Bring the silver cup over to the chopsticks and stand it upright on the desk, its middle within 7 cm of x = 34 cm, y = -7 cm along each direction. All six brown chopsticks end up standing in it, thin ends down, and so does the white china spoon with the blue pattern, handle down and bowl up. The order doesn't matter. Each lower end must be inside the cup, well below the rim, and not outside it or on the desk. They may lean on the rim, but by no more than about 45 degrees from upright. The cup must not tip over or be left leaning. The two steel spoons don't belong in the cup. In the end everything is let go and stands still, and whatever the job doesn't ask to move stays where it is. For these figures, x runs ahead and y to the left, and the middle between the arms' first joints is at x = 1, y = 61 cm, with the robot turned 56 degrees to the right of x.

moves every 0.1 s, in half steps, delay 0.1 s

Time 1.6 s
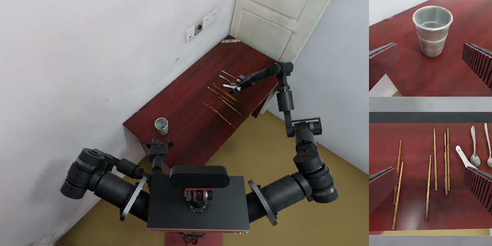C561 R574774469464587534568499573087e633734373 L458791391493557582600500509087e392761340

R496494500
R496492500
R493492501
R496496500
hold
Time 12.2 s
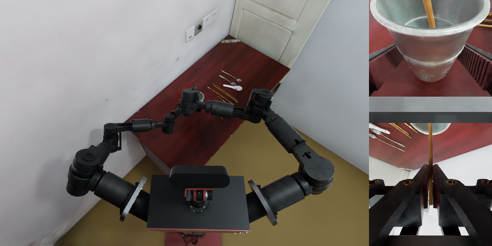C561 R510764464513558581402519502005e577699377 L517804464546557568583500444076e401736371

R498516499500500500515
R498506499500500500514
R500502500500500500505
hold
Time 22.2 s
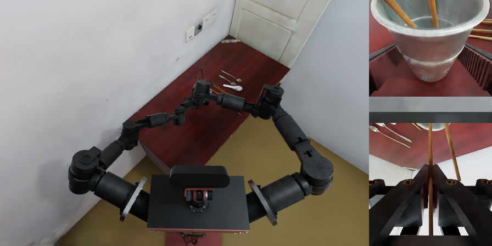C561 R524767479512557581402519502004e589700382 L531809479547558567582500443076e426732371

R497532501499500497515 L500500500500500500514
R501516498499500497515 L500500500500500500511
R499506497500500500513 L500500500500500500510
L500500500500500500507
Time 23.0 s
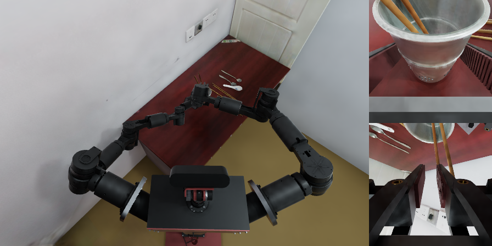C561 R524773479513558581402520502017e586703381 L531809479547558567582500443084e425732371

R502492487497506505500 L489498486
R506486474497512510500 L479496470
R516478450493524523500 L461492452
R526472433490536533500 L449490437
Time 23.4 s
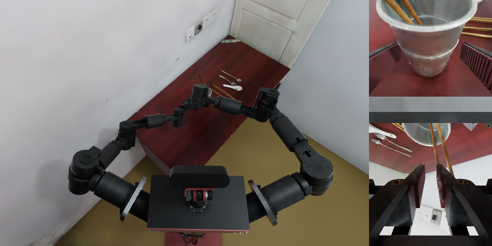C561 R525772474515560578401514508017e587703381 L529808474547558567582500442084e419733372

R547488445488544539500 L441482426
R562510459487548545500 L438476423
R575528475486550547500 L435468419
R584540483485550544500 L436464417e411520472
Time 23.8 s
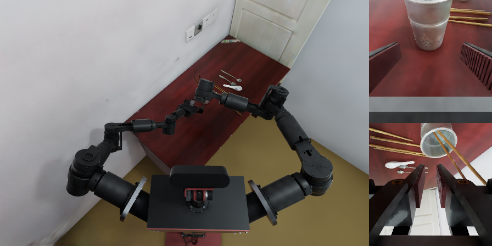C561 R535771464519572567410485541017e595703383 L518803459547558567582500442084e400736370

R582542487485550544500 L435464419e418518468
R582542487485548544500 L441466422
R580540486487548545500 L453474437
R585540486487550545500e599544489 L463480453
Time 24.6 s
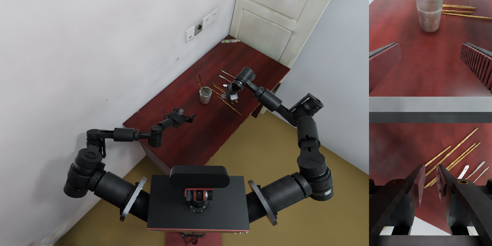C561 R566788458502591540485460591017e633716380 L503794438547558566582500442084e380739364

R580544486487550545500
R580550486487550545500
R564560487487548545500
R554568491487550545500
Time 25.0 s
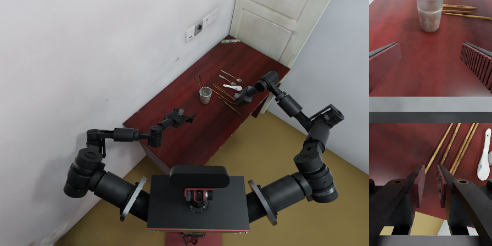C561 R581797455483592534532472591017e654722370 L503794438547558566582500442084e380739364

R539574493487546540500e542558434
R528580494488544539500e524568434
R514568494489534530500
R508552493492522521500
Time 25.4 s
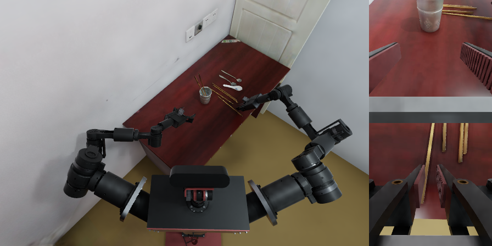C561 R589813454467588534567496575017e663732357 L503794438547558567582500442084e380739364

R501526498497510510500
R499508497
hold
hold
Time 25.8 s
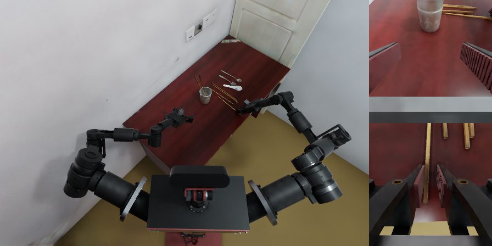C561 R588816454465587535570500572017e663736353 L503794438547558567582500442084e380739364

hold
R496502496498506499500
R492504489498510499500
R493510492
R497516496
R499514497
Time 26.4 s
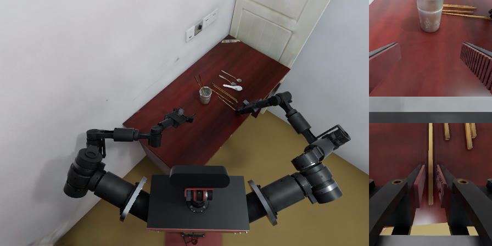C561 R587817453466587536573500569017e663737353 L503794438547558567582500442084e380739364

R499510497
R500506500500500500482
R500502500500500500482
R500500500500500500491
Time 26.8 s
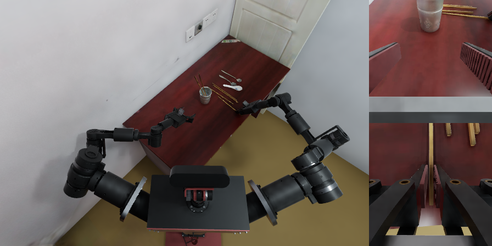C561 R587818453466587536573500568007e662737352 L503794438547558567582500442084e380739364

R501502498500500500495
R500482500501500494495
R500462500501500489495
R500420504506492474495
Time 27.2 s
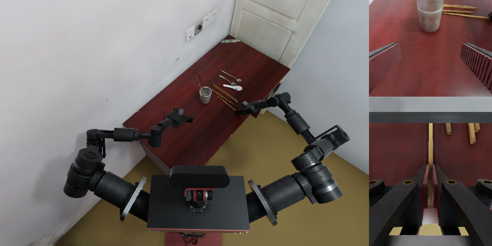C561 R587816452469588536573498568004e661734356 L503794438547558567582500442084e380739364

R500386513510488462495
R497366523513480446495
R501362530516476436495
R491362536519470434495
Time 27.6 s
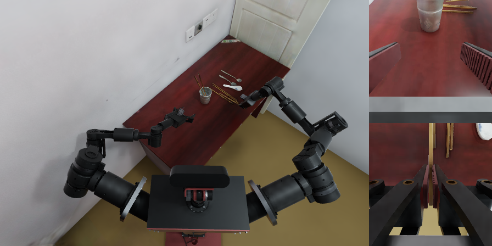C561 R589792455499591541558468575004e653723369 L503794438547558567582500442084e380739364

R487378536518466435495e401450565
R478386536518462437495e405454552
R474394534518462440495
R467402531518460442495
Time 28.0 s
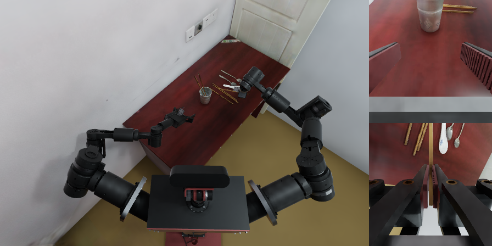C561 R587771461524581553519442579004e637714380 L503794438547558567582500442084e380739364

R460410527518460442495
R443418521518458442495
R429424517516456441495
R414432511511456441495
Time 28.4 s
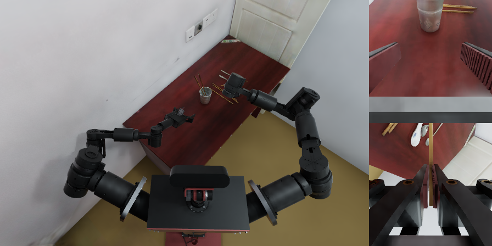C561 R578753467536560571468436570004e623706385 L503794438547558567582500442084e380739364

R403438508509456442495
R388450505503454444495
R379456505499454444495
R378464513491452446495
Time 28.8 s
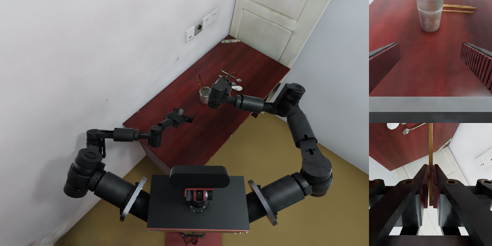C561 R558742468532543585423460550005e609699386 L503794438547558567582500442084e380739364

R378472520483452449495
R395480533476452457495
R407486539474450463495e490464502
R437492533478462476495e499476502
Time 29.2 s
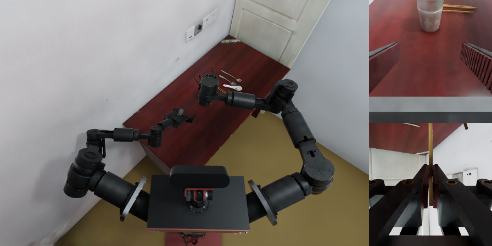C561 R531738474513548587401503513005e599691386 L503794438547558567582500442084e380739364

R463494526484478488495
R485498513492490494495
R496498504
hold
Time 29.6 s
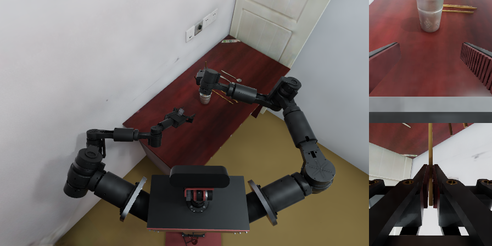C561 R527736478507553585400509503005e599688386 L503794438547558567582500442084e380739364

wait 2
R497522501499500497495
R495544502497500496495
R490574502495500493495
R489590504494500490495
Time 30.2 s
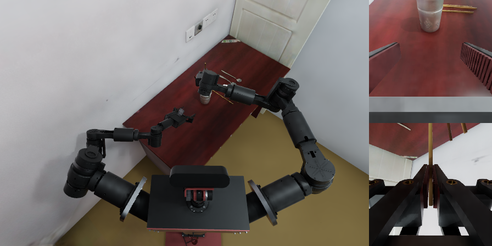C561 R526742478508554584401511503005e597690385 L503794438547558567582500442084e380739364

R487596505494500490495
R487598505494500490495
R488584501495500491495
R491568500496500494495
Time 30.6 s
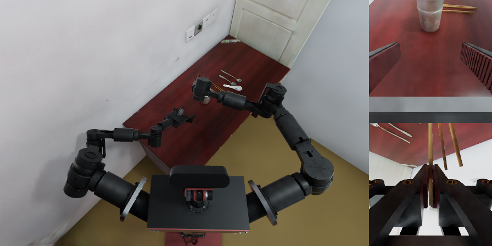C561 R524763480513557581402518502005e589698383 L503794438547558567582500442084e380739364

R494538499497500496515
R498518499498500499515
R500506500500500500514
R500502500500500500505
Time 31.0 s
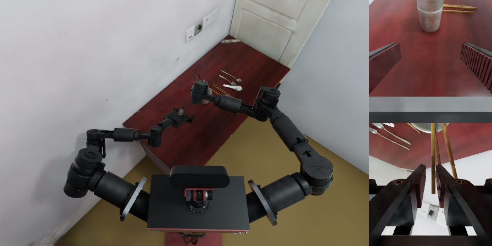C561 R523768480513558581402520502016e586701381 L503794438547558567582500442084e380739364

hold
hold
hold
hold
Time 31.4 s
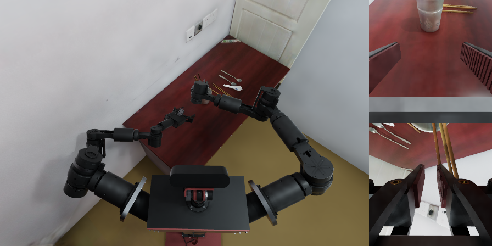C561 R523768480513557581402520502018e586701381 L503794438547558567582500442084e380739364

R502492487498506504500
R503486475497510510500
R514478453493524523500
R524472438490536533500
R543492459487544540540
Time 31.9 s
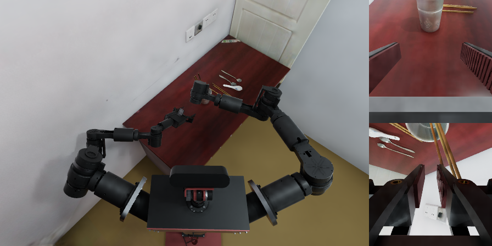C561 R525766472517562576401508515018e587701382 L503794438547558567582500442084e380739364

R553516484485548544540
R567536504485550544535
R569546514485550544516
R570550517485550544506
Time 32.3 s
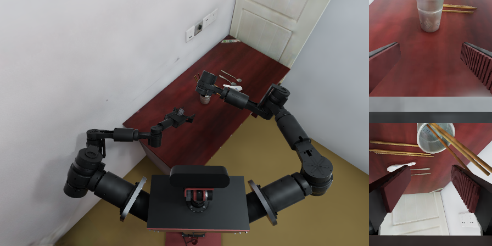C561 R535769469519575563415480549060e594702383 L503794438547558567582500442084e380739364

R572550517486550547500
R573550518486550547500
R575550519484550546500
R571548519485550544500
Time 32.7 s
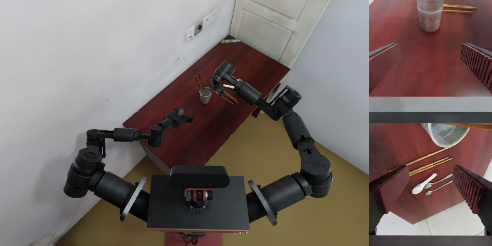C561 R551780473510588547454462580062e608708384 L503794438547558567582500442084e380739364

R573550518487550545500e566542492
R572550517486550547500e569546487
R573552518484550546500
R567554517484550546500
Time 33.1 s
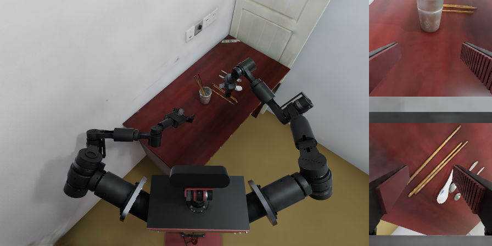C561 R563789476497593537494462593062e620715383 L503794438547558567582500442084e380739364

R566558515486552547500
R555566511487550545500
R547572510485550544500
R531578504486546542500
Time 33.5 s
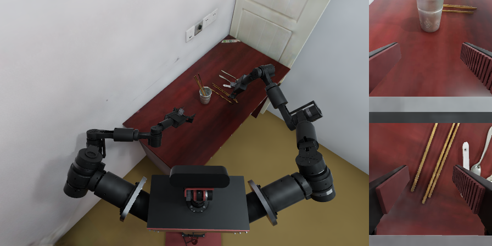C561 R575803480476591532544481588062e631725377 L503794438547558567582500442084e380739364

R521582503488544539500
R513566500490532529500
R504548497492520521500
R499524497497510510500
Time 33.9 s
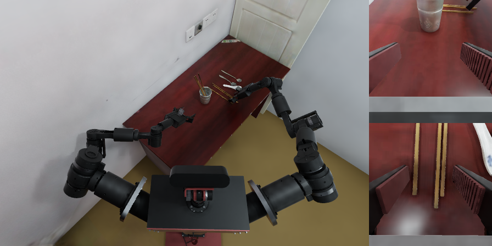C561 R579816480465588533565497576062e634732373 L503794438547558567582500442084e380739364

R498508499
hold
hold
hold
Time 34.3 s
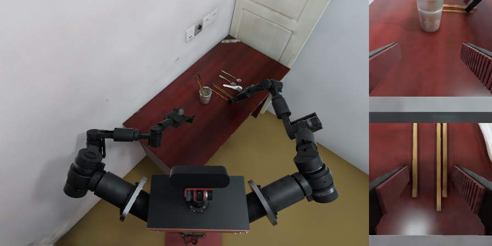C561 R579818480464587534567499574062e634734372 L503794438547558567582500442084e380739364

R499506497
R499512497497502501500
R499512497
R500508500
R500500500502500501486
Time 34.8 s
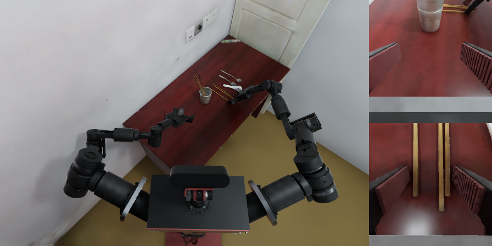C561 R579820479464587533568500573062e633734372 L503794438547558567582500442084e380739364

R500496500500500500485
R500496500500500500473
R500498500500500500486
R501500498500500500460
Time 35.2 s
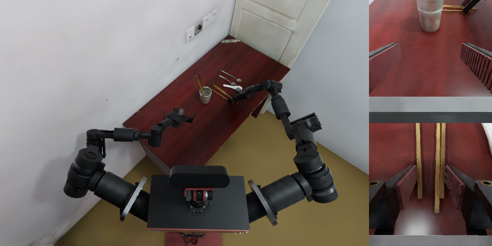C561 R578818480463587534568500573036e633734372 L503794438547558567582500442084e380739364

R500500500500500500468
R500500500500500500480
R501500498500500500484
R500482500501498494484
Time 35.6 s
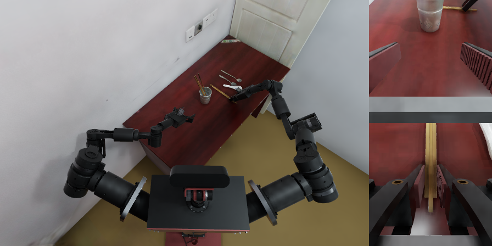C561 R578818480463587534568500573016e634734372 L503794438547558567582500442084e380739364

R501462503503498490484
R500424504507494477490
R504388511511492465490
R501370521514480449490
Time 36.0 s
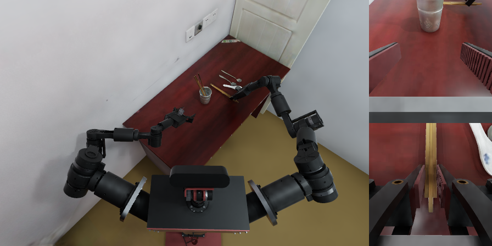C561 R579809479473590534566491574016e634730374 L503794438547558567582500442084e380739364

R498360530518474437490
R492360539522470437490
R486370538522466437490
R482382536522464437490e425446521
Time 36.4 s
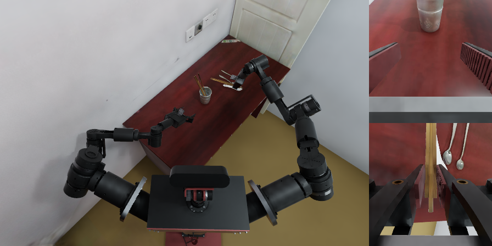C561 R579782485506589544539457581016e624714383 L503794438547558567582500442084e380739364

R475388532521462439490
R466400523521460444490
R460404518521458444490
R450414502519458443490
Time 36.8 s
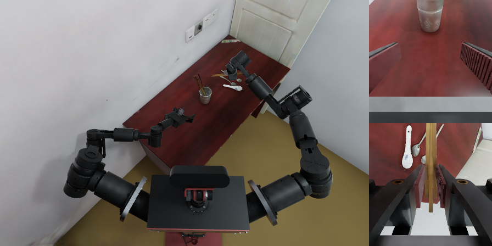C561 R574758492529571564485438577016e612705386 L503794438547558567582500442084e380739364

R441420489519458443490
R430430470515456443490
R423436458511454441490
R409444449506454443490
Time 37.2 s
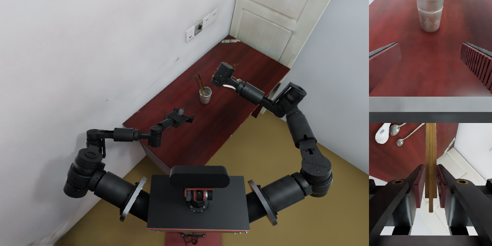C561 R563745488532553578443445561016e608701386 L503794438547558567582500442084e380739364

R402452445503454444490
R397464451495452446490
R397472460488452447490
R406478483480452455490
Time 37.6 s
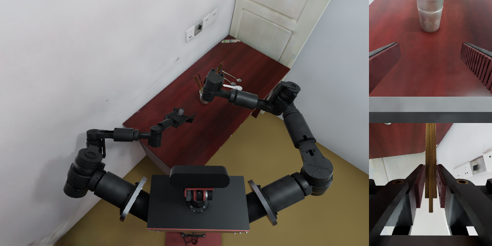C561 R544737478523543587409479535016e602696386 L503794438547558567582500442084e380739364

R414486502475450461490
R444492510479464474490e497476501
R465494512486478484490e496488500
R483498507494490495490
